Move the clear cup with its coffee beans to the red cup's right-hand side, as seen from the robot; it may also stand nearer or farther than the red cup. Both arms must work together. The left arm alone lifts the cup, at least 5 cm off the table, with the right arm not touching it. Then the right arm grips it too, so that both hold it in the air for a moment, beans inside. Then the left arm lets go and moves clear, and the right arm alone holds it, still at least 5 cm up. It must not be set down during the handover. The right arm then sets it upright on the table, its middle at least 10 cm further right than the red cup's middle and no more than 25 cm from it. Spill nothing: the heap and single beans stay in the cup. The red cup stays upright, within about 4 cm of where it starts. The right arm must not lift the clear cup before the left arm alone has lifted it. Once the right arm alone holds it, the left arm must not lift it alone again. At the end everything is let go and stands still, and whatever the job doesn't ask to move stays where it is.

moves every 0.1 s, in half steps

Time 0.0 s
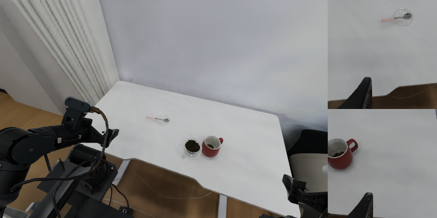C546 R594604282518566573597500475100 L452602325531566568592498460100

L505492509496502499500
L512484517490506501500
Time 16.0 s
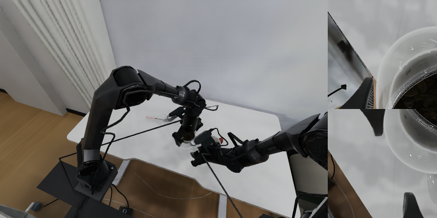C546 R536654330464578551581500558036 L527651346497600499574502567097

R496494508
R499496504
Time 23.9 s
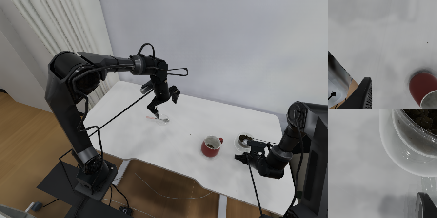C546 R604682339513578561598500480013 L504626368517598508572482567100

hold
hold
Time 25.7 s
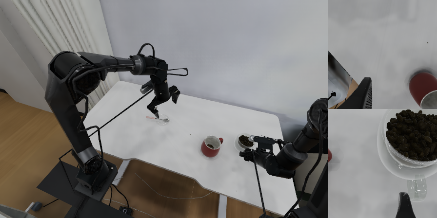C546 R604666335513577563598500479044 L504626368517598508572482567100

R494422477
R495440480
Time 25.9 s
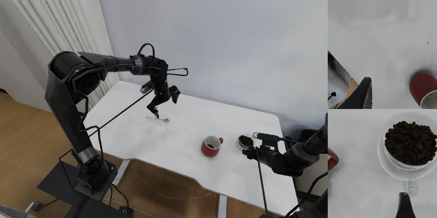C546 R604659334513577563598500479044 L504626368517598508572482567100

R497468484
R499486490
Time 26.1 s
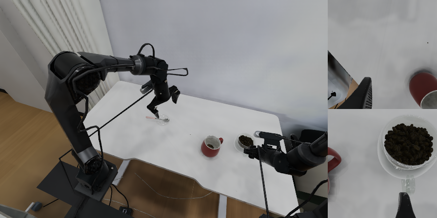C546 R604656333513577562598500479044 L504626368517598508572482567100

R497498492
R498500494
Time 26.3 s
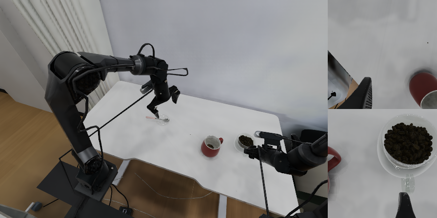C546 R604656333513578562598500479044 L504626368517598508572482567100

R498498494
R498498494
R499500496
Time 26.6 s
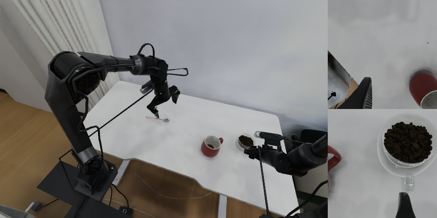C546 R604656332513578562598500479044 L504626368517598508572482567100

hold
hold
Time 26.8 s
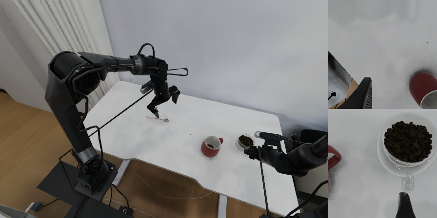C546 R603656332513578562598500479044 L504626368517598508572482567100

hold
hold
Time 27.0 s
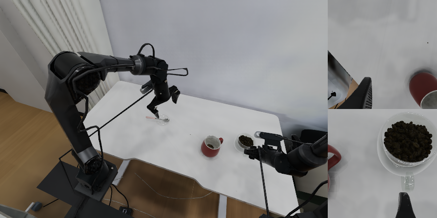C546 R603656332513578561598500479044 L504626368517598508572482567100

hold
hold
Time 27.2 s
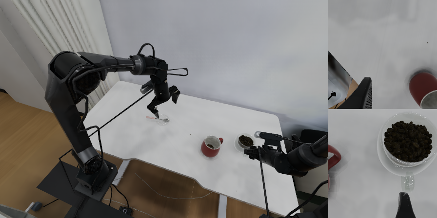C546 R603656332513578561598500479044 L504626368517598508572482567100

hold
hold
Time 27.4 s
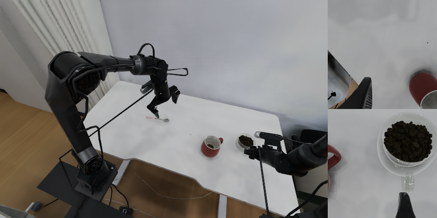C546 R603656332513578561598500479044 L504626368517598508572482567100

hold
hold
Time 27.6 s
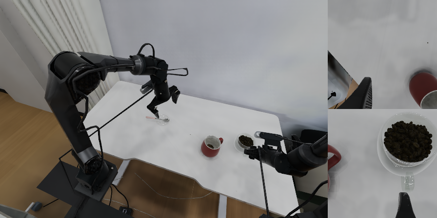C546 R603656332513578561598500479044 L504626368517598508572482567100

hold
hold
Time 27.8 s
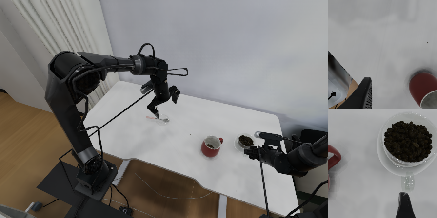C546 R603656332513578561598500479044 L504626368517598508572482567100

done
